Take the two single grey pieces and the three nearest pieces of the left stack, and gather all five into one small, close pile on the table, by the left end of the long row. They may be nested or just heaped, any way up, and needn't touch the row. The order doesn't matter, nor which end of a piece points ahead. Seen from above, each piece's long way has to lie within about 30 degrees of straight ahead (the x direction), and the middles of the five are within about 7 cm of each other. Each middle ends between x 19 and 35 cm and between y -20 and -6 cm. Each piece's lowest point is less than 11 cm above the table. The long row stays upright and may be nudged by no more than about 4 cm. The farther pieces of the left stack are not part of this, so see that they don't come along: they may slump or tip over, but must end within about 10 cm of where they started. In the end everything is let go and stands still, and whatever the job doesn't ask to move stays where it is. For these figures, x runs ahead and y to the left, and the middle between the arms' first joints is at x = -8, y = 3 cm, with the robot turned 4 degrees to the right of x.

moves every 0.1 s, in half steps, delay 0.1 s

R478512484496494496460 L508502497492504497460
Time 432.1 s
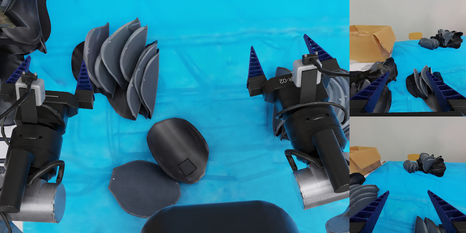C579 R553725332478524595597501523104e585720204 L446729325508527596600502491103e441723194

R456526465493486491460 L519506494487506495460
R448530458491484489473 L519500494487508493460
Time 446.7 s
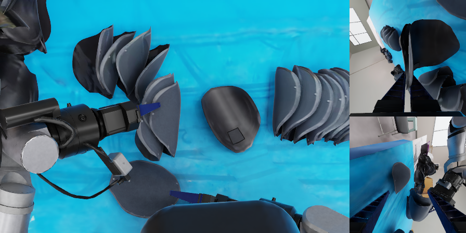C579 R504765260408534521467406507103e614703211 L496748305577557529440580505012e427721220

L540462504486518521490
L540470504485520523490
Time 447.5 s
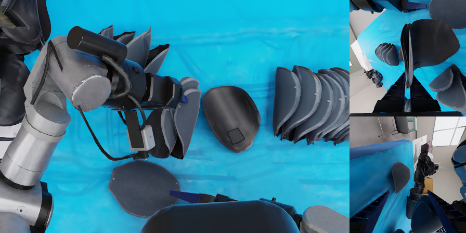C579 R504765260408534521467406507103e614703211 L509741305558581494420559508012e435707256

L522494502515550506490e504444553
L501500506547582493490
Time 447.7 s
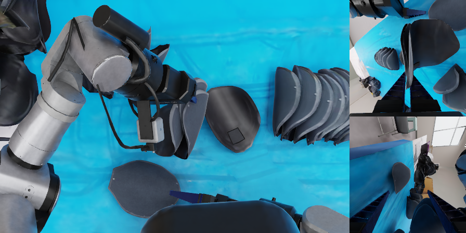C579 R504765260408534521467406507103e614703211 L513740305553583486419555518012e437701263

L496504502556590486490
L500500502556590484490
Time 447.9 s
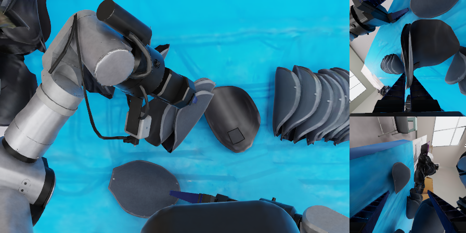C579 R504765260408534521467406507103e614703211 L513740305552584485433551553012e436699265

L498502502556590484490
L500500502554590484490
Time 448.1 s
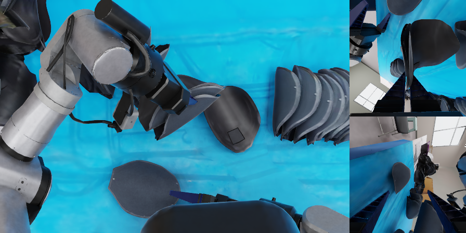C579 R504765260408534521467406507103e614703211 L513740305552584485459540582012e435698265

L500500502554590484490
L500500502556590484490
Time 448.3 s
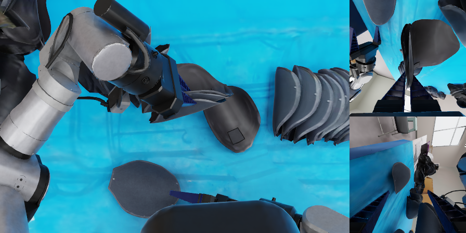C579 R504765260408534521467406507103e614703211 L513740305552584485493522597012e435696266

L498500502556590484490
L500500500554590484490
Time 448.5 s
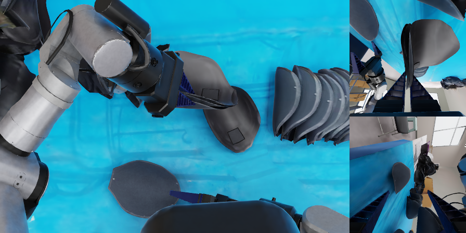C579 R504765260408534521467406507103e614703211 L513740305551584485528500596012e435695267

L500500502554590484490
L500500502556590484490
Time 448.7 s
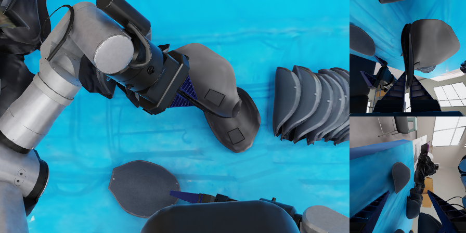C579 R504765260408534521467406507103e614703211 L513740305551584485558479579012e435694268

L519520490537560490490
L537540476517530494490
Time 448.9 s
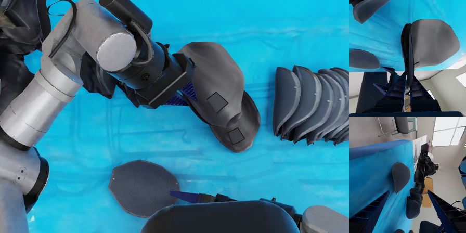C579 R504765260408534521467406507103e614703211 L513741305551585485576463554012e436693269

L542546466511520495490e513518491
R490502503 L539546470512520497490e513518491
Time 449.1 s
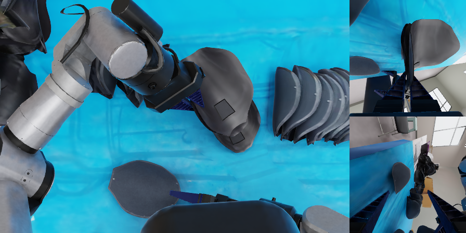C579 R504765260408534521467406507103e614703211 L517745303552584485580459544012e438695268

R477504506 L541548470512522497490
R475504507 L537544472511520495490
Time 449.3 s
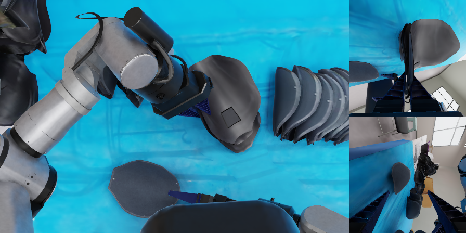C579 R503765260408534521467406507103e613704211 L521750300551585485583456536012e439697267

R475504507 L522546482506510497490
R475506507 L513546489
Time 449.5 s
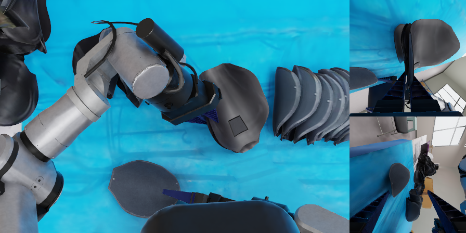C579 R500766261408534521467406507103e612705213 L525754297552584485584454529012e441699266

R475504507 L511542491500502500490
R487504505 L507524495
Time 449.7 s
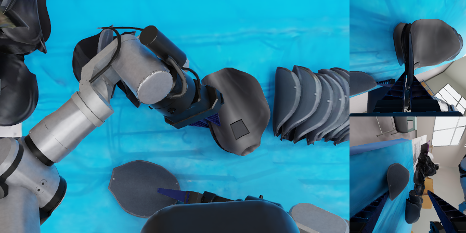C579 R497766261408533521467406507103e611707214 L526759296552584485584454528012e442700265

R489502505 L502520498
R489504505 L500522500
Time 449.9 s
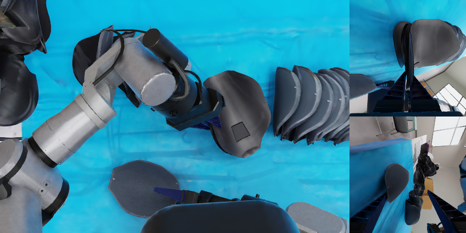C579 R496766262408533521467406507103e610707216 L527761296551584485584454527012e443701265

R487502505 L500522498
R492504503 L500518500
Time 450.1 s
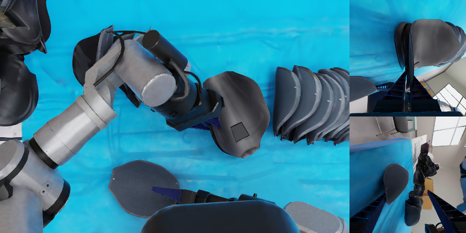C579 R495766262408533521467406507103e609708216 L526763296551584485584454527012e443702264

R492504503 L500516500
R491504505 L500516500
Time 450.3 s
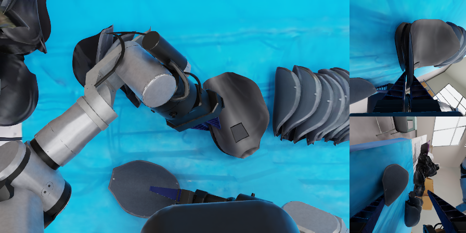C579 R494766262408533521467406507103e609708217 L526765296551584485584454527012e444702264

R491502505 L502516498
R494502503 L500514498
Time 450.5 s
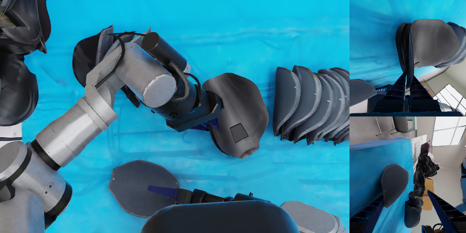C579 R493766263408533521467406507103e608709218 L526766296551584485584454527012e444703264

R498502502 L500508498
Le497494506
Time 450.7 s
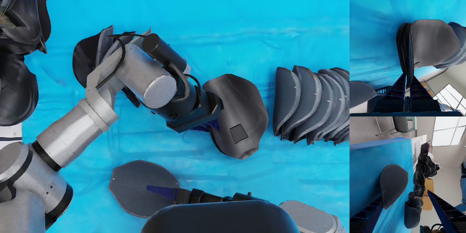C579 R492766263408533521467406507103e608709218 L526767296551584485584454527012e444703263

Le497494506
hold
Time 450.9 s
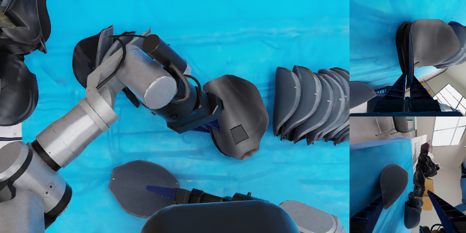C579 R492767263408533521467406507103e608709218 L527768296552584485584454527012e444702264

hold
hold
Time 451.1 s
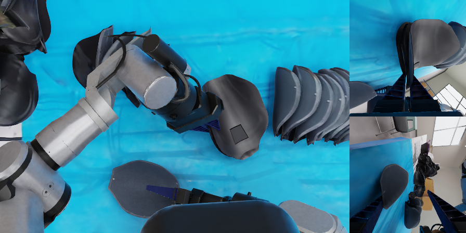C579 R492767263408534521467406507103e608709218 L527768296551584485584454527012e444702264

R498500502498500500460 L500500502500500500524
R498498502498500500460 L500500502500500500524
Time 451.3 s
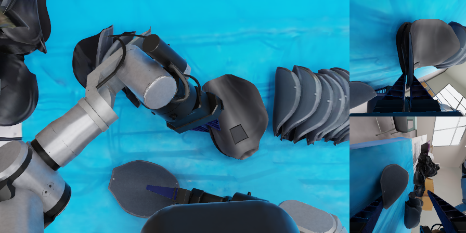C579 R492767263408534521467406507097e608709218 L526768296551584485584454527014e444702264

R498494500500498500460 L485474504500500500518
R496492500500500500460 L471450509
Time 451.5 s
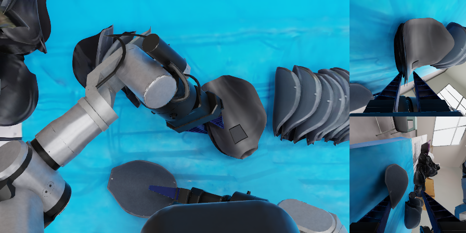C579 R492767263408534521467406508065e608709219 L526767296551584484584454528033e443702264

R496492500500500500460 L470446513
R494490499500500500460 L468450517
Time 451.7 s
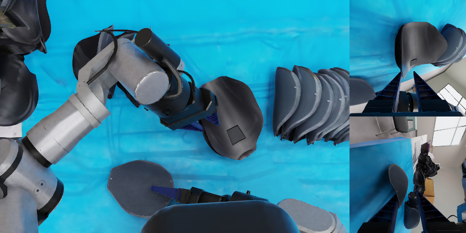C579 R491766263408534521467406507035e608709220 L523762297551585484584454528034e440700265

R496490502500500500474 L460448520504502500500
R494490499500500500491 L459452524
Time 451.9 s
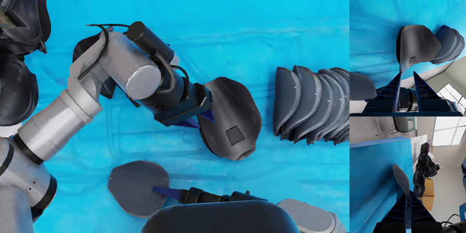C579 R491765263408534521467406507008e609709220 L519757298551585485584454527034e438698266

R500498498498500498495 L459462528506500499500
R498498500 L452470539508500499500
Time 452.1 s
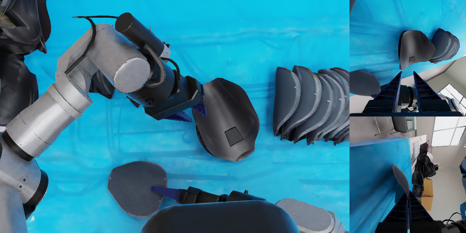C579 R490763263408533521467406507006e609709221 L515753301551585486584453526034e434696266

R498496500 L447472545510500501500
L467482529506500501500
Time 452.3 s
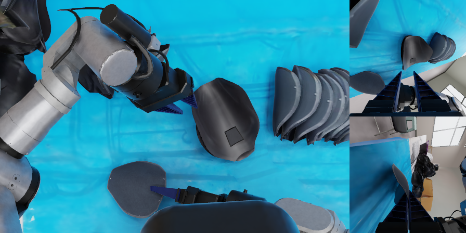C579 R489762264408533520467406507005e609708223 L510750305551585489584452525034e432694267

R502502498 L465484528506498501500
R502500498 L454480537508500501500
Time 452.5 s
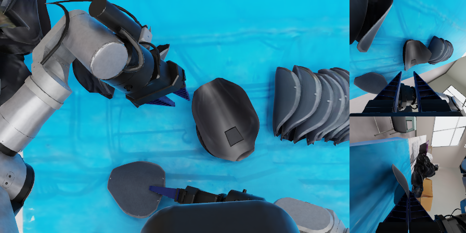C579 R489762264408533520467406507004e609708223 L506748308551585491585452524034e430692267

R500498500 L444474548510500503500
L467482529
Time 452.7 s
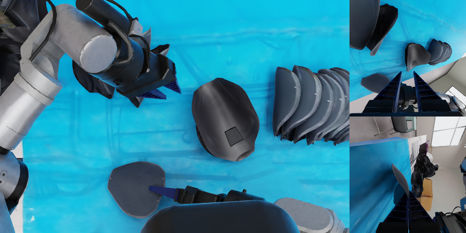C579 R489762264408534520467406507004e609708224 L501746312551586493585452522034e428691267

R502488498 L467480529506498501500
R502474498 L456474535508500501500
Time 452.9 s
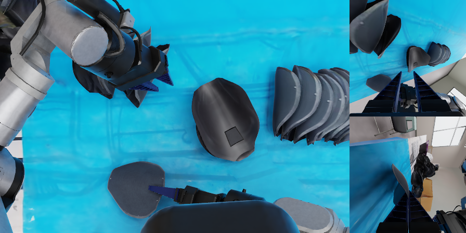C579 R489761264408534520467406507004e610707225 L498744315550586495585452521034e427689268

R500466498 L449468543510498501500
R496474498 L469478527506498501500
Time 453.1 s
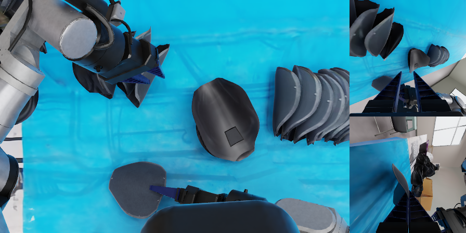C579 R489759264408535521466406508004e611706226 L493741319550587498585452519034e425687268

R498460498 L471450523
R500440500 L467416527
